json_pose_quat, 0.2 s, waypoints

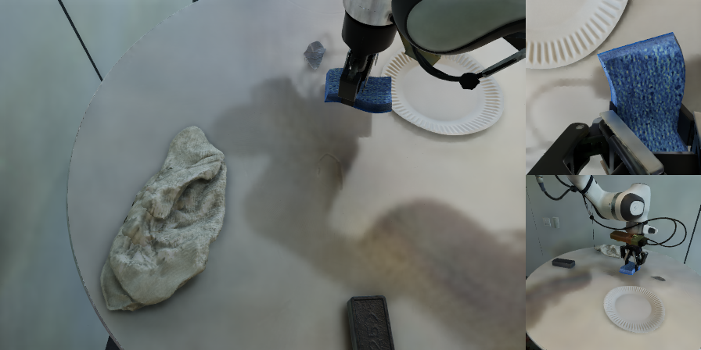R 488 -224 68, -3 0 -100, 34 94 -1, 55. Camera 604 233 616, 4 -45 -89, -100 -9 0
{"arm": {"position": [0.488, -0.224, 0.068], "rotation": [0.016, -0.172, -0.985, 0.001], "gripper": 0.055}}

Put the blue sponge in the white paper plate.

{"arm": {"position": [0.446, -0.239, 0.067], "rotation": [0.000, -0.110, -0.994, 0.001], "gripper": 0.015}}
